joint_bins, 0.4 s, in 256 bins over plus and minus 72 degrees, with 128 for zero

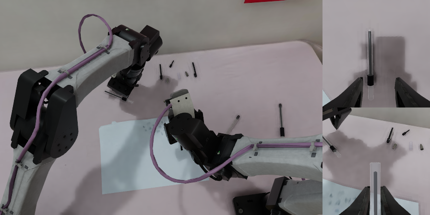R joints 53 86 25 23 32 21, 278 -88 93, 83 21 -52, 27 -96 2, 11. L joints -39 141 121 -72 -19 -98, 397 57 57, 19 28 -94, 85 -53 1, 34. Camera 2 -5 709, 43 -7 -90, -13 -99 2

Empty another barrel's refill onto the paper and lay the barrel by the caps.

128 128 128 127 128 129 0 128 128 129 128 128 128 97
